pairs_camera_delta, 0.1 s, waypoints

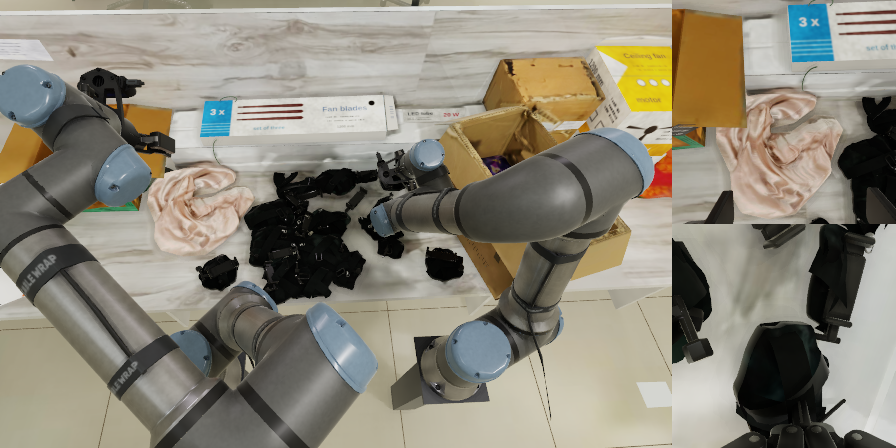R 203 -157 1193, -4 2 100, -33 -94 0, 0. L -385 -145 774, -2 5 100, 100 -2 2, 88. Camera 1007, 2 -50 -87

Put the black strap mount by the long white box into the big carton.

R: position x=+7 y=+20 z=-4 rotation rx=-1.0 ry=+0.3 rz=-0.1
